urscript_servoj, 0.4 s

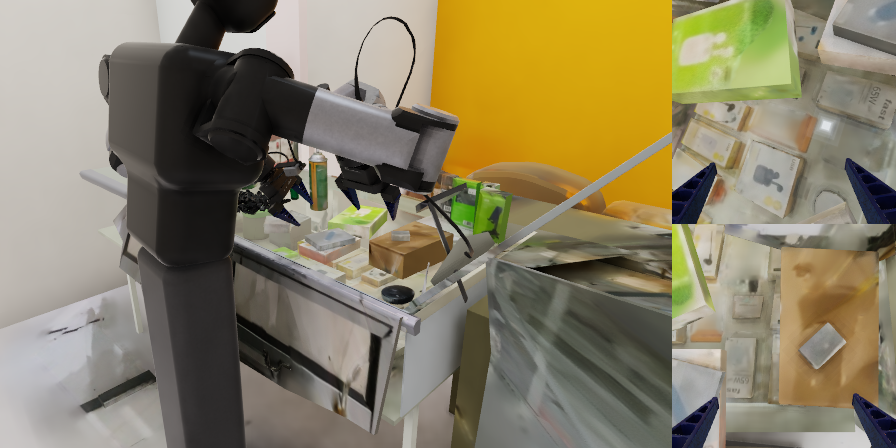R joints -63 -56 52 -134 -51 95 -13, 373 -125 139, 50 6 -87, 12 -99 0, 103. L joints -3 49 -14 -127 45 55 121, 379 166 54, 54 -46 -70, -82 -46 -33, 99. Camera -399 -875 523, 61 71 -36, 76 -65 0
servoj([-1.0977, -0.9735, 0.9035, -2.3383, -0.8851, 1.6521, -0.2209]) # right
rq_move(1) # right
servoj([-0.0548, 0.8481, -0.2397, -2.2130, 0.7925, 0.9652, 2.1112]) # left
rq_move(10) # left

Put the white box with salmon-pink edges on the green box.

rq_move(0) # right
servoj([0.2143, 0.7316, 0.0548, -2.2776, 1.0025, 1.0575, 2.0318]) # left
